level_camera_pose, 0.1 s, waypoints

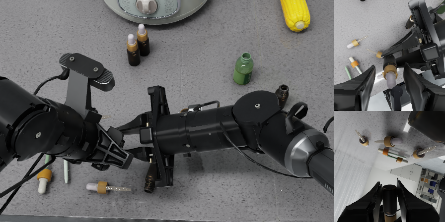R -87 598 301, -90 44 9, 8 35 -93, 22. L -105 552 281, 21 91 35, 87 -2 -49, 43. Camera 690, -2 86 51, 100 2 0
R478649325410544509508535407022 L474638320521591535587498451043

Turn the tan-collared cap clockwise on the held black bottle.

R478650325411544508508534406011 L474638320521591536587499451044
